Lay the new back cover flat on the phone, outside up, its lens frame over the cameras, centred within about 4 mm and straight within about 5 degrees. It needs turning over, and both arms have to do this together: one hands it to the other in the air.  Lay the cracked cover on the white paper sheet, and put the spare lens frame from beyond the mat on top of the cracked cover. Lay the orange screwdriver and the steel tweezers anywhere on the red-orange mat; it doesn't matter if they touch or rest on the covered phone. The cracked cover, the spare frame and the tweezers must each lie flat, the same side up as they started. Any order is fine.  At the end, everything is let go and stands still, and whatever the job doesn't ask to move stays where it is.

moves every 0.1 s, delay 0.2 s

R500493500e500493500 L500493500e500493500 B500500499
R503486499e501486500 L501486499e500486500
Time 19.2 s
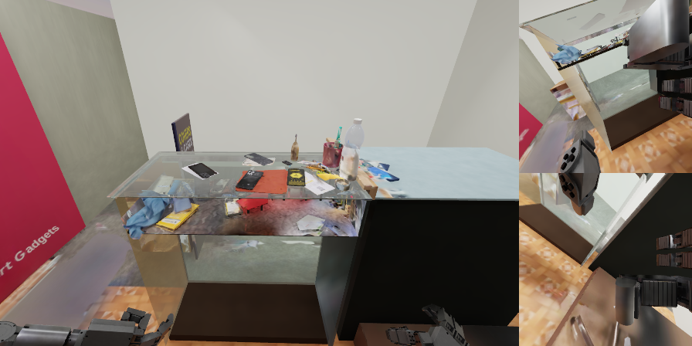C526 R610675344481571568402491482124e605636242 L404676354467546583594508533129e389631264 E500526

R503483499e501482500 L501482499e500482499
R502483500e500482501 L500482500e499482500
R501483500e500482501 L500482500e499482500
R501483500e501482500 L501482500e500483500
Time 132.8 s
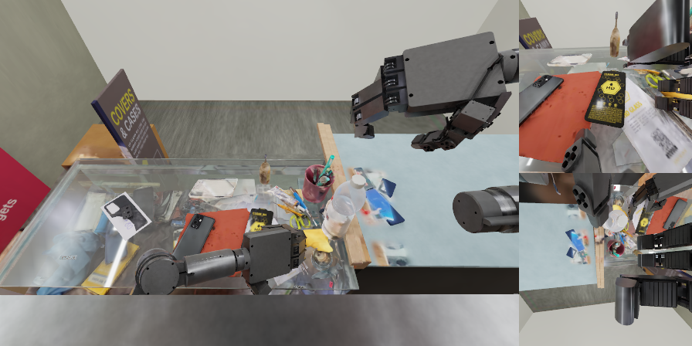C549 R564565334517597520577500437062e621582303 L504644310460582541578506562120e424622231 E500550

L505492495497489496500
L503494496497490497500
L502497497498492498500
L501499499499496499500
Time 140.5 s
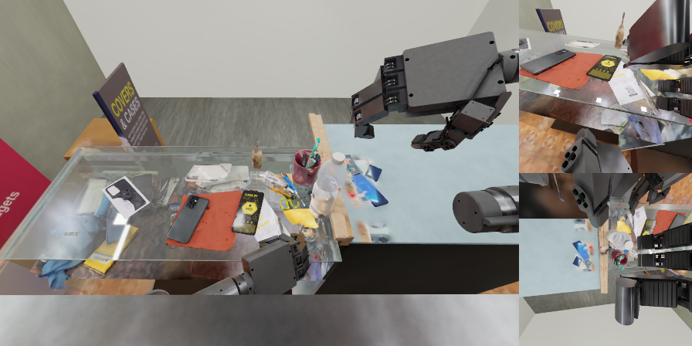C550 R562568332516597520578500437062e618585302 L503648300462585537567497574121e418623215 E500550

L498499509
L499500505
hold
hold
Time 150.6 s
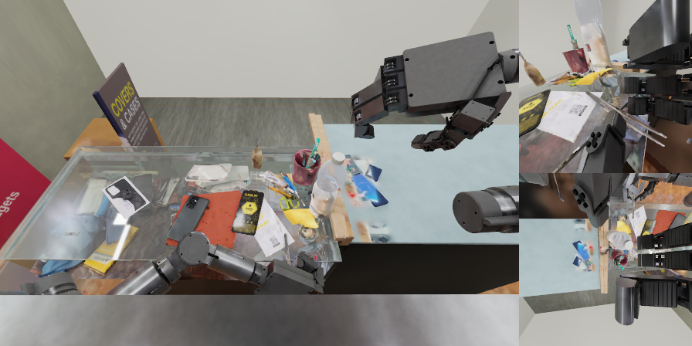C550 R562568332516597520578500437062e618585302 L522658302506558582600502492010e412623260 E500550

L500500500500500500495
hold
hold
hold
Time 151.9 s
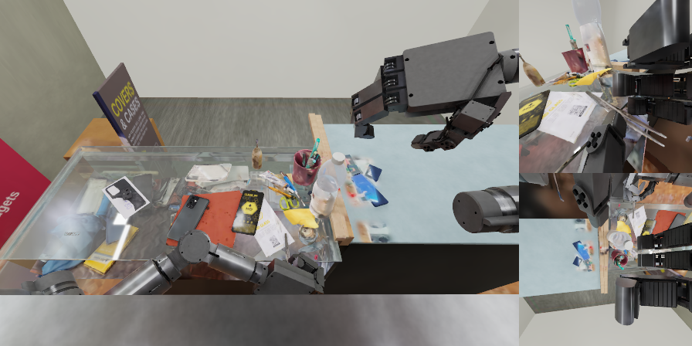C550 R562568332516597520578500437062e618585302 L522657302506558581600503491000e413623261 E500550

L500487511
L501487513
L501488514
L500491510
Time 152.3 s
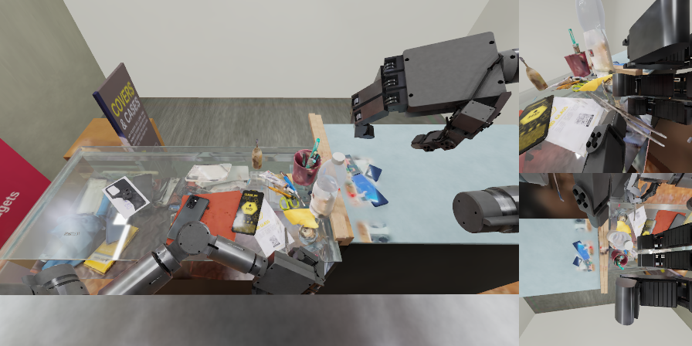C550 R562568332516597520578500437062e618585302 L522653305506558582600503491000e413622263 E500550

L500494506
L500497503
hold
hold
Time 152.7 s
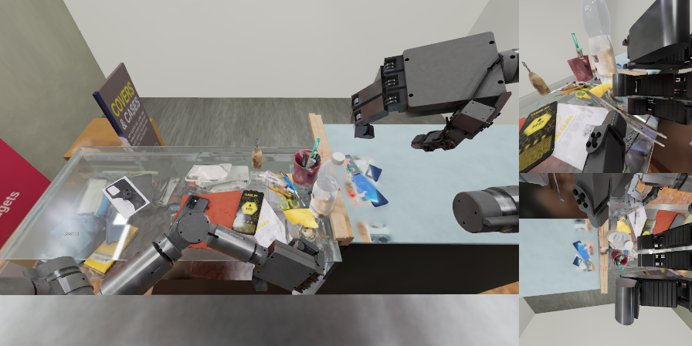C550 R562568332516597520578500437062e618585302 L522650309506557582600503491000e414620267 E500550

hold
L498497501
L496495502
L488495506497501500500
L480495510495503501500
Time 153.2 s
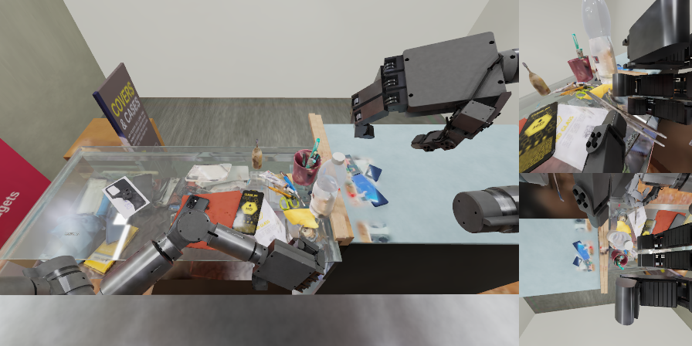C550 R562568332516597520578500437062e618585302 L522648309506558582600503491000e414620267 E500550

L470495516495504501500
L463496519493504501500
L459499520492504501500
L458498520492505501500
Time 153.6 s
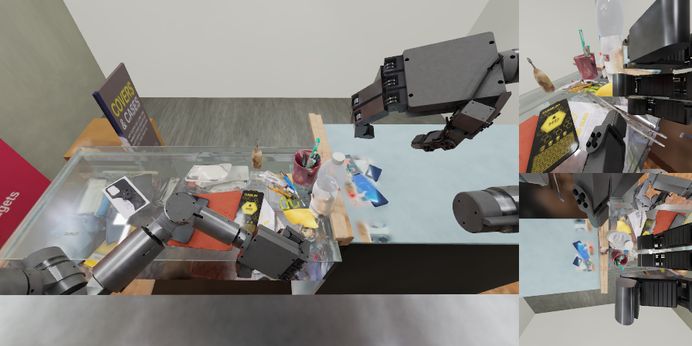C550 R562568332516597520578500437062e618585302 L512646314509564576599503486000e409618273 E500550

L458499520492505501500
L459498521493505501500
L459498521492505501500
L459498521492505501500
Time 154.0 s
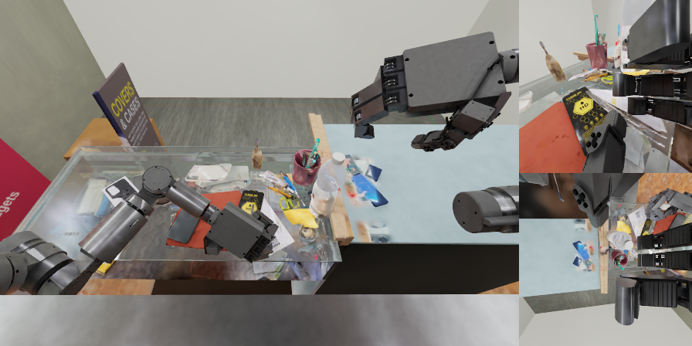C550 R562568332516597520578500437062e618585302 L493646322514573567598502478000e402613281 E500550

L465501517493504501500
L471504514494503501500
L481509510496502501500
L489512506
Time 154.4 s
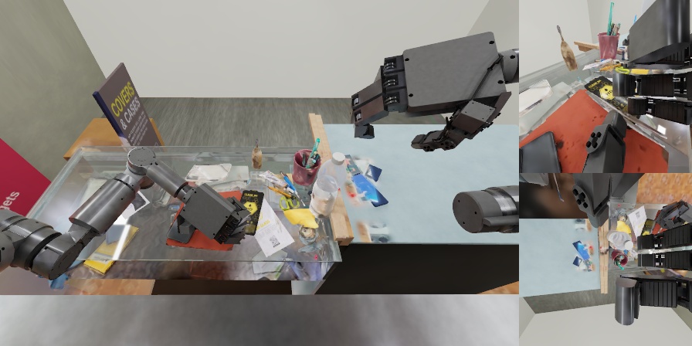C550 R562568332516597520578500437062e618585302 L477647330517580557596500471000e398605290 E500550

L495511502
L499510500
L500506500
L500503500
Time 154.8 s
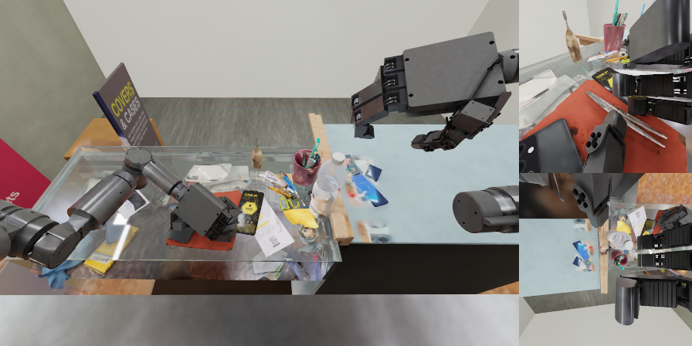C550 R562568332516597520578500437062e618585302 L472651333517582555596500471000e398601293 E500550

hold
hold
hold
hold
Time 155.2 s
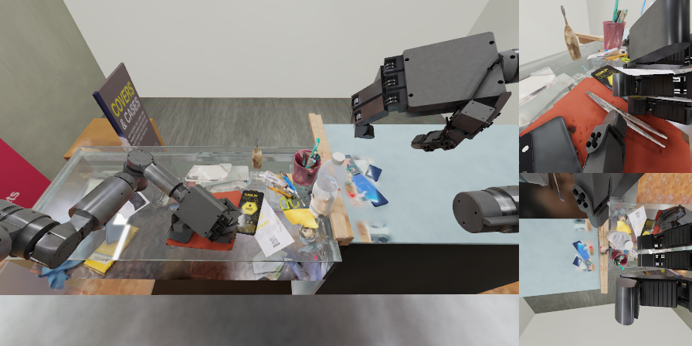C550 R562568332516597520578500437062e618585302 L472653333517582555596500470000e399601293 E500550

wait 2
L500500500500500500514
L500501500500500500506
hold
L500499500500500500508
L500499500500500500516
L500499500500500500512
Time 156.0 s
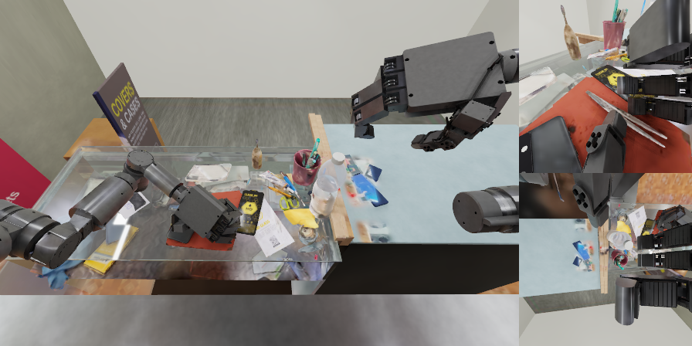C550 R562568332516597520578500437062e618585302 L472653333517582555596500470007e399601293 E500550

L500498500500500500510
L500498500500500500508
L500497500500500500511
L500495500500500500509
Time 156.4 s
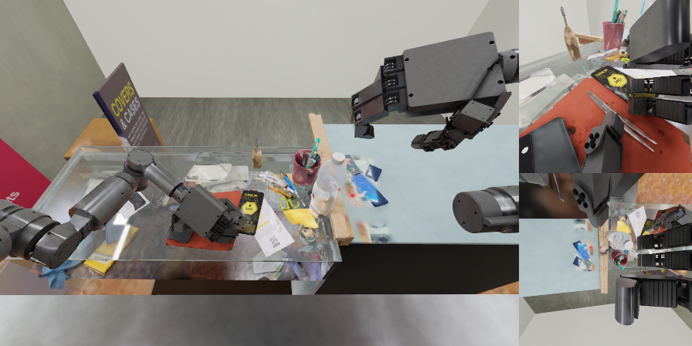C550 R562568332516597520578500437062e618585302 L473653333517582555595500470020e399601293 E500550

L500490500500500500508
L500485500500500500506
L501479501500499499506
L502475502499497499500
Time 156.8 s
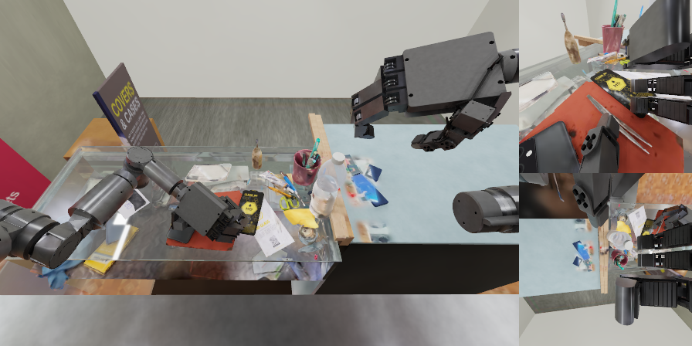C550 R562568332516597520578500437062e618585302 L473649333517582555595500470033e398601293 E500550

L507476506498490500507
L510479509497485500506
L514483512496479498510
L517487515495475498509
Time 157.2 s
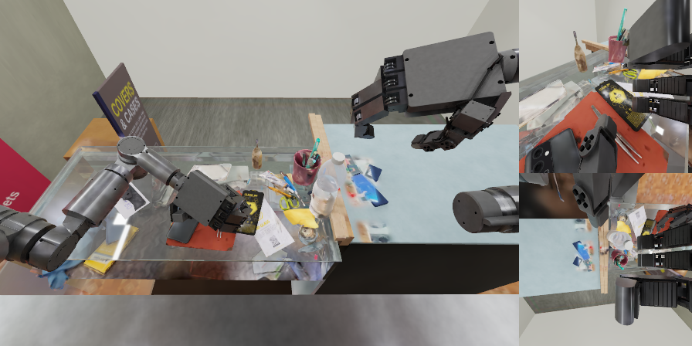C550 R562568332516597520578500437062e618585302 L475639335511583555598500481040e397603291 E500550

L518488516495474499512
L518488516495473499509
L519488516495472499512
L519488516495472499509
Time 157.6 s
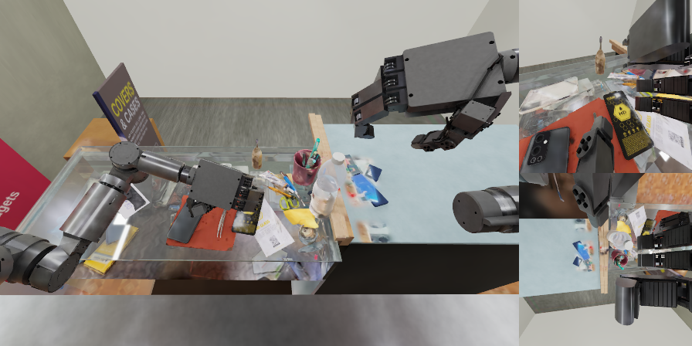C550 R562568332516597520578500437062e618585302 L482633342492587548598498520054e397611284 E500550

L518487517496473499512e526509487
L518487517496473500509e532505489
L519487517495473500512
L519486517496473499509
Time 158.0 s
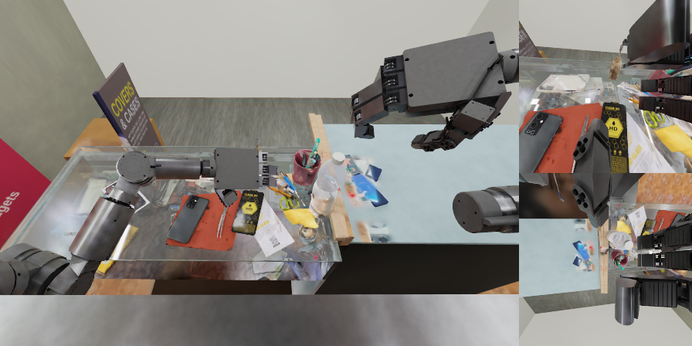C550 R562568332516597520578500437062e618585302 L490628349475591532581501559070e406615278 E500550

L516488515497477499509
L514489513497480500507
L510492509497486500506
L506495506499491500500
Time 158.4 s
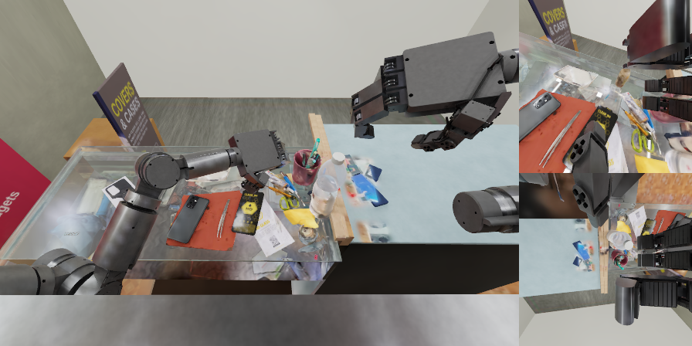C550 R562568332516597520578500437062e618585302 L497623355467593514553506585083e421614274 E500550

L502498503500496500500e513497494
hold
hold
hold
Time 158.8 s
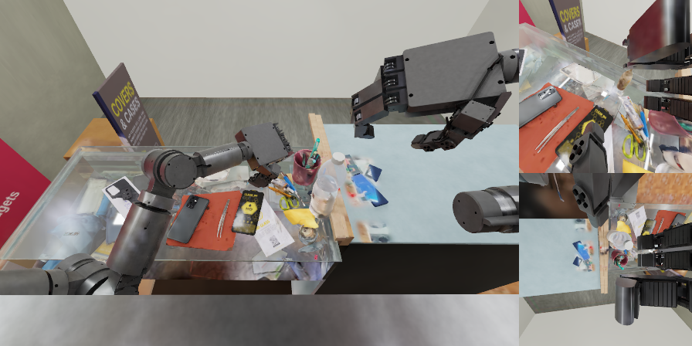C550 R562568332516597520578500437062e618585302 L499622357466594509543507590086e430612272 E500550

hold
Re500499502 L500502499e502502499
Re501499503 L500505500e502505499
Re501499504 L501507500e501507501
Re501500505 L501507500e501509502
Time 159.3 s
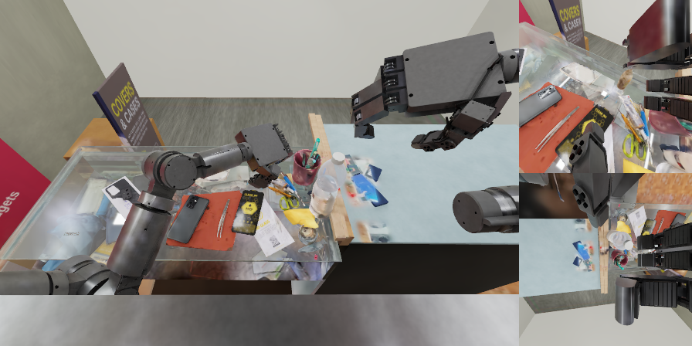C550 R562568332516597520578500437062e618585302 L499622357466594508543508590086e431612271 E500550

Re500501503 L500509500e501510501
Re501499504 L500507500e501509501
R500498500e501498505 L500507500e502510502
Re501499504 L499509500e501510500
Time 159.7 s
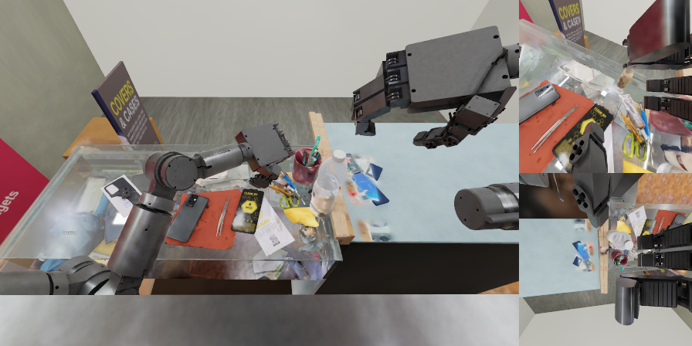C550 R557567333516597520578500437062e614584303 L495623358466594509543507590086e426613272 E500550

R500497500e501497504 L500508500e501508501
R500496500e501497505 L500508500e501510502
Re500498504 L500508500e501509501
R500497500e500497504 L500507500e501508501
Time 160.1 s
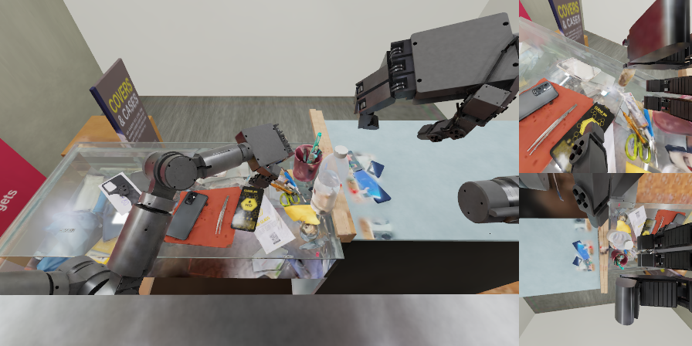C550 R562562331516597521578500437062e618579302 L500621356466594509543507590087e431610270 E500550

R500497500e501497505 L500507500e502510502
Re501499503 L500509500e501510501
R500497499e500497504 L500508500e501509501
R500498500e500498503 L500509500e501509501
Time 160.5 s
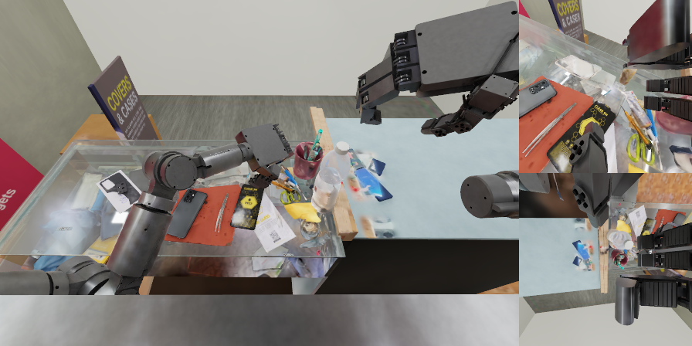C550 R564562335516596521578501438062e621579307 L501624359466594508542508590087e433614272 E500550

R500496500e501496503 L500507500e501509501
R500496500e501497504 L500507500e502510502
Re500499503 L499510500e500510501
R500498499e500497503 L500508500e501508501
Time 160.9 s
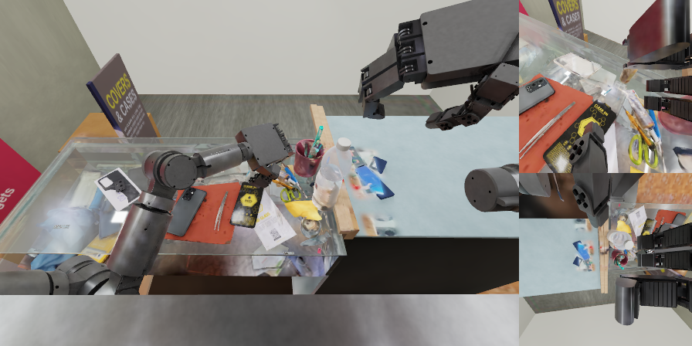C550 R564556334517596520577500436062e620574306 L502622359466594509544508589087e432611274 E500550

R500497500e501497503 L500505500e502508502
Re500498502 L500505500e501505501
R500497500e500497502 L500503500e501503501
R500497499e500496502 L500503500e501504501
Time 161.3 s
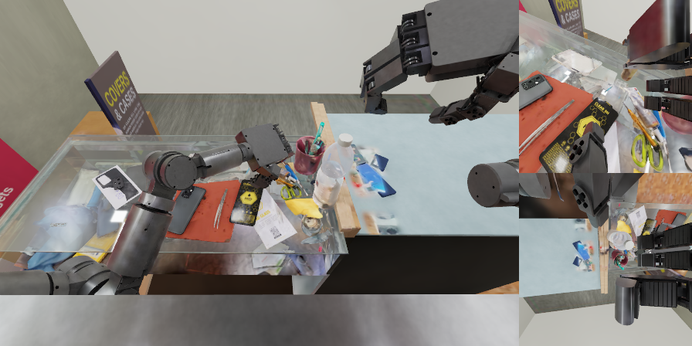C550 R562554333516596521579500438062e619571307 L499621357466594508542508590087e432611270 E500550

R500498500e500497502 L500503500e501504502
Re500498502 L500503500e501505502
Re500499502 L500503500e502505502
Re501499502 L500503500e502506502
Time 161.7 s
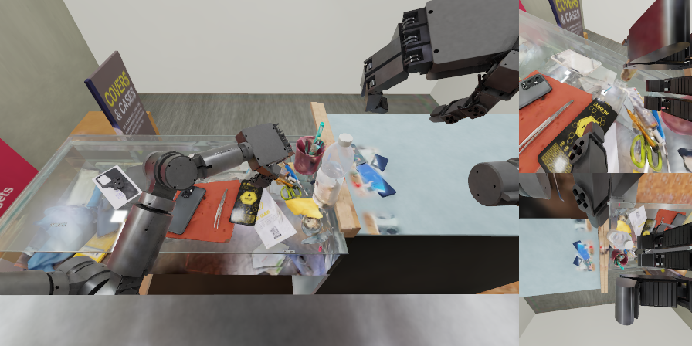C550 R562553333516596521578500438062e619570307 L500621357467594508542507591087e432611270 E500550

Re501500502 L500503500e502507503
Re500501501 L500504500e501505501
Re500498501 L500502500e501503501
R500498500e500497501 L500503500e501504501
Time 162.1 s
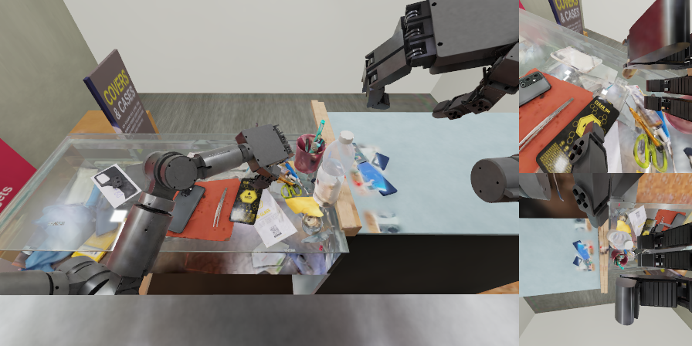C550 R562551333516596521579500438062e619569308 L499622357466594508542508590087e432611270 E500550

R500498500e500498501 L500503500e501504501
Re500498501 L500503500e502505502
Re500499501 L500503500e502505502
Re500500502 L500503500e502506502
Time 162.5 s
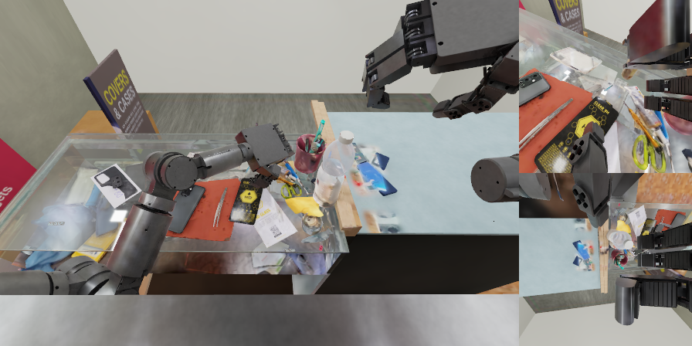C550 R562551333516596521579500438062e619568308 L500621357466594508542507591087e432611270 E500550

Re500500502 L500503500e502507503
Re500501501 L500504500e501505501
Re500498501 L500503500e501503501
Re500498501 L500503500e501504501
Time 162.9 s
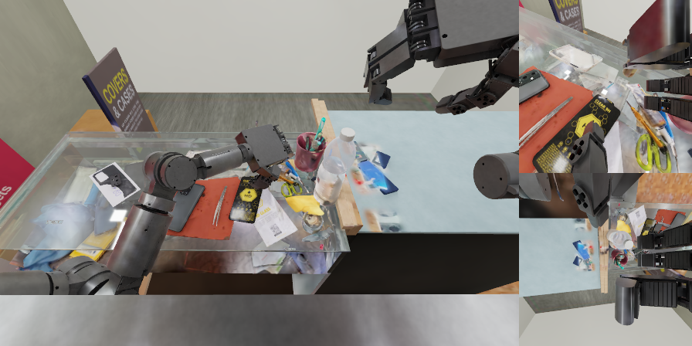C550 R562547332516596521578500437062e619565306 L500620356466594508543508590087e431610270 E500550

Re500498501 Le502503502
Re500499501 Le502503502
Re500499501 Le502503502
Re500499501 Le502503502
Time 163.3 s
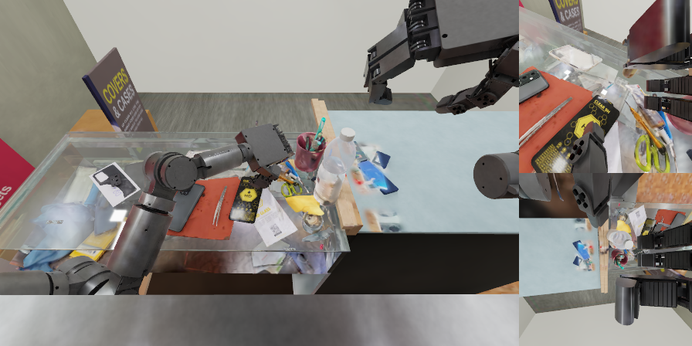C550 R563547332516596521578500437062e619565306 L500620356466594508543507590087e432610270 E500550

Re500500501 Le502503502
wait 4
L501502498499496501505
L501503496499492501506
L502505494500487501512
L502508492500484502510
L502509492499486502511
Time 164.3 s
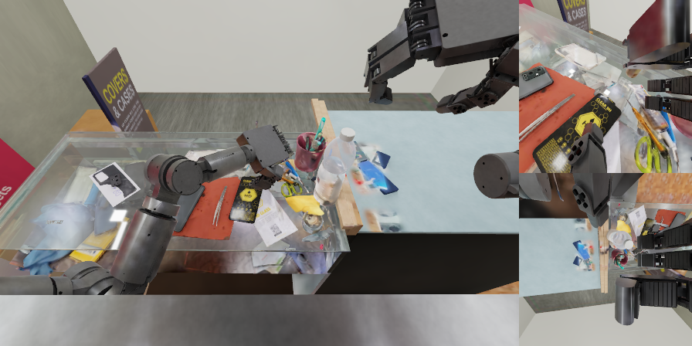C550 R563547332516596521578500437062e619565306 L500621355465593504534509594093e436609266 E500550

L502509494499488501508
L501506497500493501500
L500504498
L500503499e493504506
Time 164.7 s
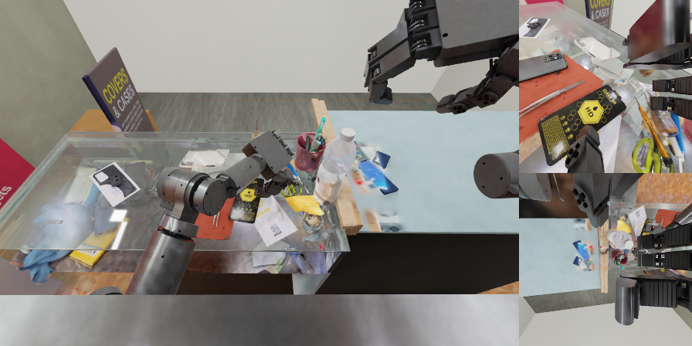C550 R563547332516596521578500437062e619565306 L501624352463593496515510598106e445607256 E500550

Le493504507
hold
hold
hold
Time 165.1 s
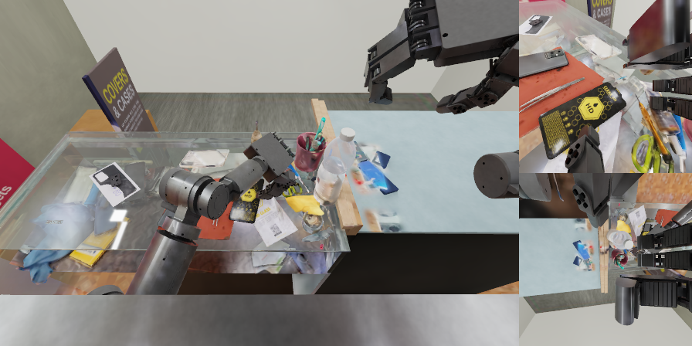C550 R563547332516596521578500437062e619565306 L502625351464593496514510598106e445607256 E500550

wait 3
L500502500
L500504501
L500506501
L500507500e490506507
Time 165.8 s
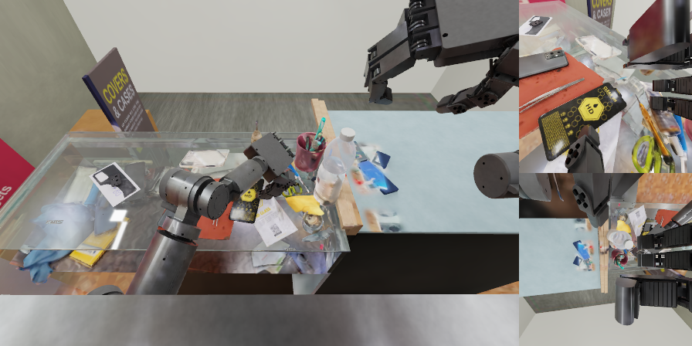C550 R563547332516596521578500437062e619565306 L502625352463593496514510598106e445607256 E500550

L499507501e489506508
L498507501
L500506500
L499505500
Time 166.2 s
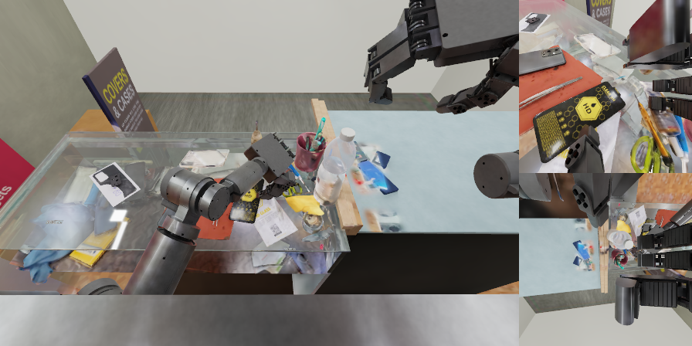C550 R563547332516596521578500437062e619565306 L502626352464593497515509599105e442608258 E500550

L499504499
L501504502500500500487
L503505505500501500486
L503506505500502500486
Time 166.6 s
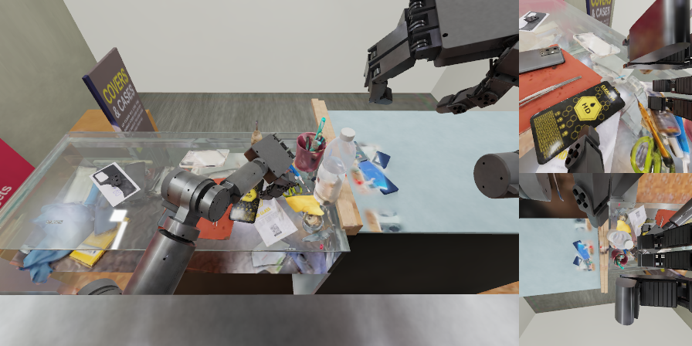C550 R563547332516596521578500437062e619565306 L503627353464593498515508599100e442609258 E500550

L503505505499502500486
L502505504499501501490
L502506504499501501486
L501509503499501500493
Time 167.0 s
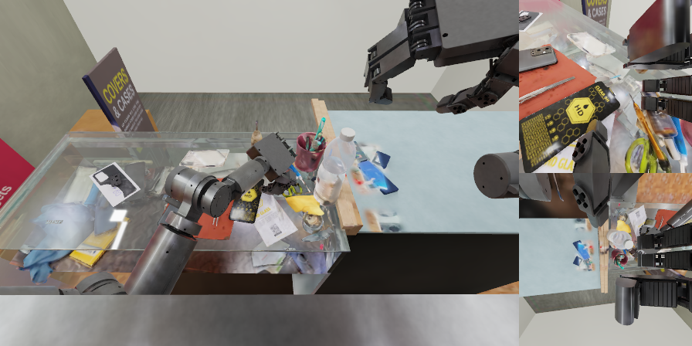C550 R563547332516596521578500437062e619565306 L504628355464593499517507598067e441608261 E500550

L501507503499501500490
L500507502501502500493
L500500500500500500492 B500500500
L500500500500500500500
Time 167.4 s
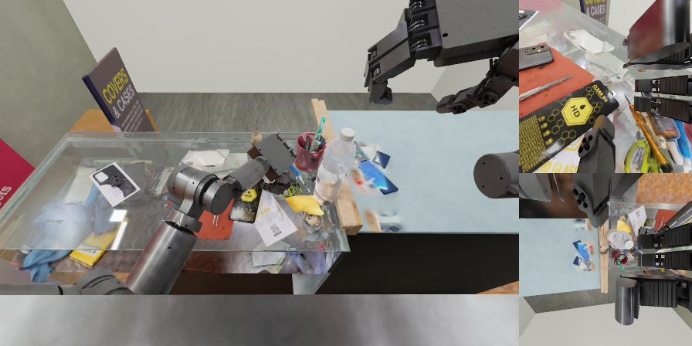C550 R563547332516596521578500437062e619565306 L505630357464593500519508598044e440608262 E500550

L499507500
L500503500
hold
hold
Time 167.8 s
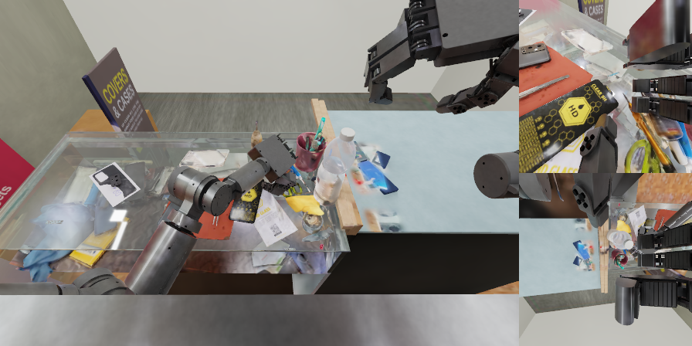C550 R563547332516596521578500437062e619565306 L505630357464593500520508598038e439608263 E500550

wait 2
L500499500
L500497500
L500495500
L500493500
L500493500
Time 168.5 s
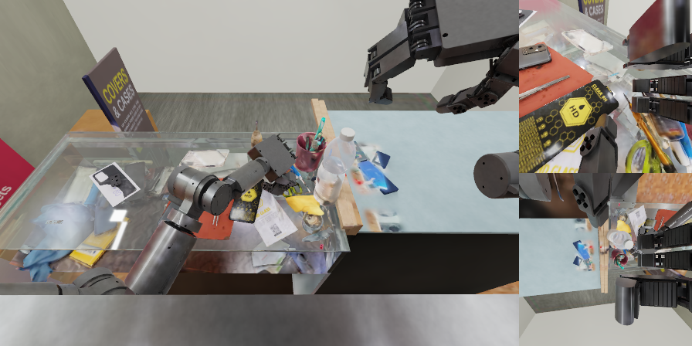C550 R563547332516596521578500437062e619565306 L505630356464593499519508598038e439608263 E500550

L500494500
L500497499500500500505
L499499499500500500505
L498498497500499500516
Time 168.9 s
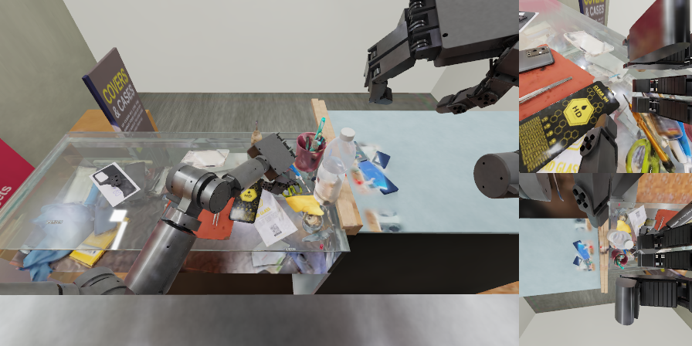C550 R563547332516596521578500437062e619565306 L504629356463593498519509598039e440608263 E500550

L497498495500499500514
L497497494500499500523e496503501
L497497493499499500519e496503501
L495497494500499501525
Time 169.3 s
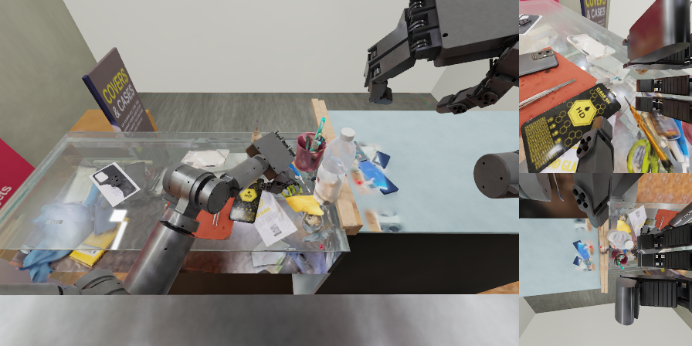C550 R563547332516596521578500437062e619565306 L503627354464593498518509598059e440608262 E500550

L496496494500499500519
L497498494500500500520
L497499494500500500515
L499500496500499500511
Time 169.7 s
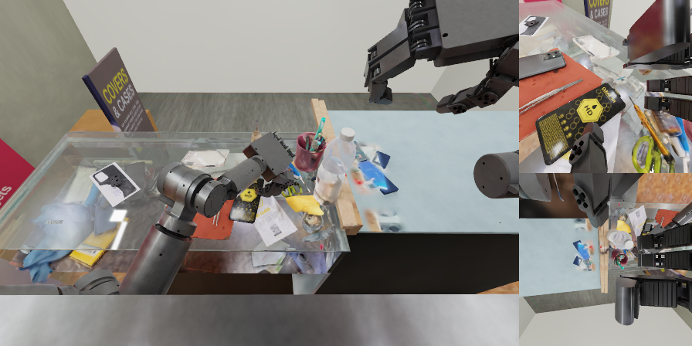C550 R563547332516596521578500437062e619565306 L502625352464593497517509598092e439609261 E500550

L499501498500499500506
L499501499
L500502500
hold
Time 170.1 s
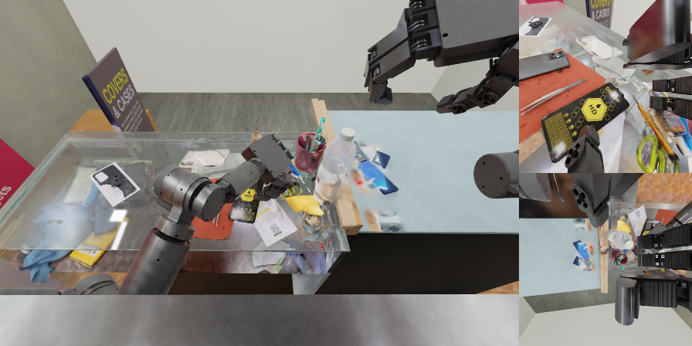C550 R563547332516596521578500437062e619565306 L501625351463593497516510598106e439610260 E500550

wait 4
L500502500
L501504500
L501506499
L500507499
L500507500
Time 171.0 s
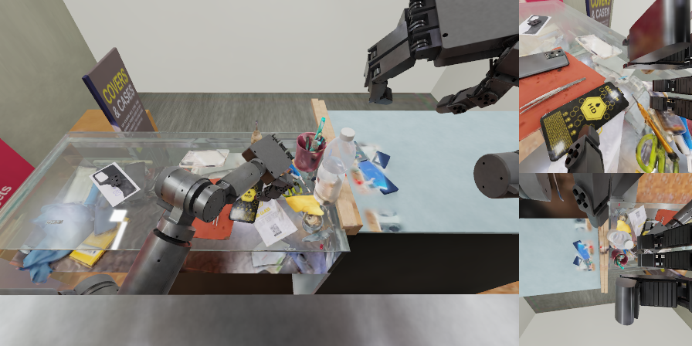C550 R563547332516596521578500437062e619565306 L501626350463593497516509598106e439610259 E500550

L500506500
L500505500
L500504500
L500504500
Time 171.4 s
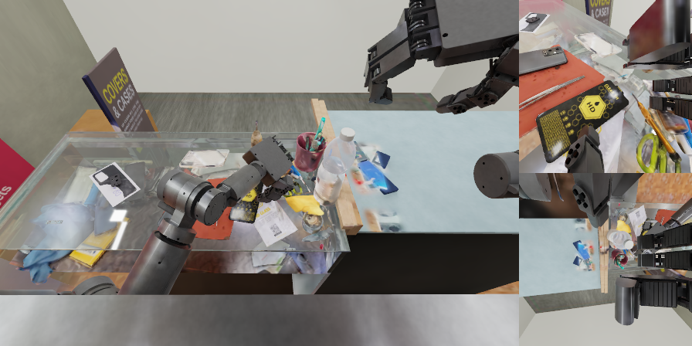C550 R563547332516596521578500437062e619565306 L502627351464593498516508598106e439610259 E500550

L499503498
L499502497
L499503496
L498502495
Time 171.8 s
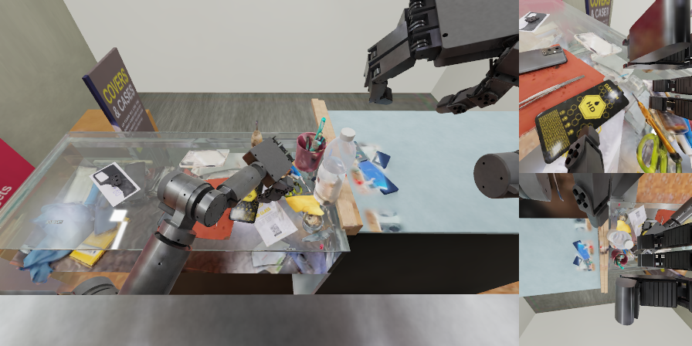C550 R563547332516596521578500437062e619565306 L502627350464593499516508598106e438611258 E500550

L497502493
L497503492
L498503492
L498502492e503502491
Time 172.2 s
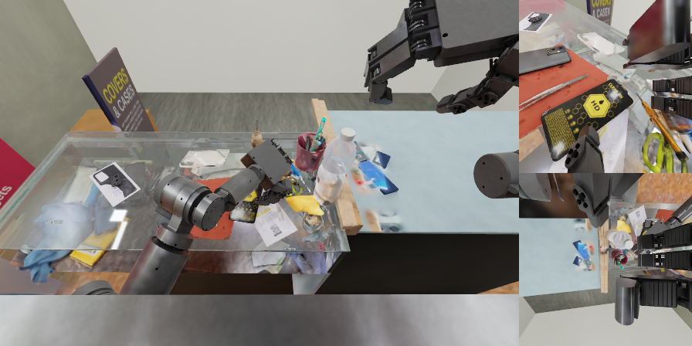C550 R563547332516596521578500437062e619565306 L500628348464593498516508598107e438612257 E500550

L499501493e504501491
L500501494
L500501496
L499501497
